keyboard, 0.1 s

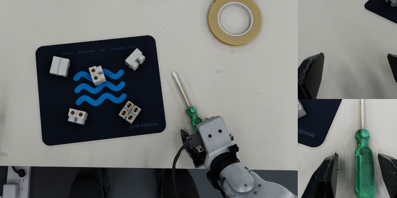R 124 707 39, -33 70 64, 90 3 43, 51. L -321 673 97, 41 55 73, 78 21 -59, 80. Camera 728, 4 99 14, 100 -4 0

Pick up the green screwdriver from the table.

R> x1
